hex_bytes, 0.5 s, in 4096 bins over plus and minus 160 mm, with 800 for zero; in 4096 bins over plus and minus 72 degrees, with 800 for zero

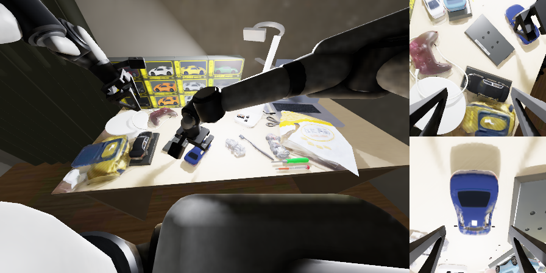R -33 358 301, 9 99 14, -85 0 52, 89. L -244 208 376, 35 93 14, 39 -1 -92, 89. Base. Camera 419, 0 72 70, 100 0 0

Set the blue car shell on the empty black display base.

8277DC96A80380481C01980080080080080080001F800800800
